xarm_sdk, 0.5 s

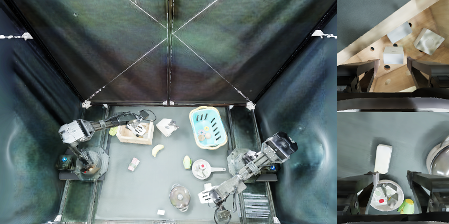R -171 -218 147, 0 0 -100, -25 97 0, 41. L 197 216 54, 0 7 -100, -61 -79 -5, 48. Camera -230 7 1225, 44 -1 -90, 1 -100 1
right.set_servo_cartesian([-170.6, -218.4, 147.2, -179.9, 0.2, -165.5])
right.set_gripper_position(562)
left.set_servo_cartesian([196.7, 216.2, 53.8, -177.0, 2.4, -37.5])
left.set_gripper_position(670)

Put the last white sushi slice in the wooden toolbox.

right.set_servo_cartesian([-170.7, -218.4, 147.2, -179.9, 0.2, -165.5])
right.set_gripper_position(570)
left.set_servo_cartesian([179.7, 205.6, 134.0, -177.7, 0.9, -40.8])
left.set_gripper_position(681)
